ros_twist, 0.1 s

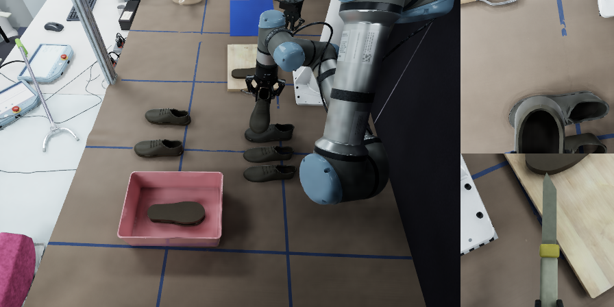R 153 -252 100, 12 23 -97, 88 -47 0, 17. L 292 295 199, 1 6 -100, -99 17 0, 47. Camera 382 1123 1031, 2 -57 -82, -100 -3 -1

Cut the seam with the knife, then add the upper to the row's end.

right_twist: {linear: {x: 0.000, y: 0.000, z: 0.000}, angular: {x: 0.00, y: 0.00, z: 0.00}}
right_gripper: {position: 0.000}
left_twist: {linear: {x: -0.032, y: 0.178, z: -0.143}, angular: {x: -0.02, y: -0.01, z: -0.98}}
left_gripper: {position: 0.007}
